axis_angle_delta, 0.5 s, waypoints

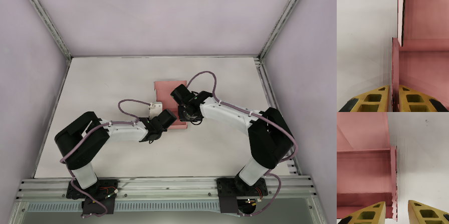R 300 -97 80, 35 1 -94, -1 -100 -1, 21. L 307 50 38, 69 1 -73, 1 -100 -1, 6. Camera -112 -3 852, 49 -1 -87, -1 -100 0

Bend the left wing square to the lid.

right position: 3.5 0.0 2.9; rotation: -0.24 -0.97 -0.10 14.9; gripper: 8.6
left position: 0.0 0.0 0.0; rotation: -0.76 0.02 0.64 0.1; gripper: 0.4
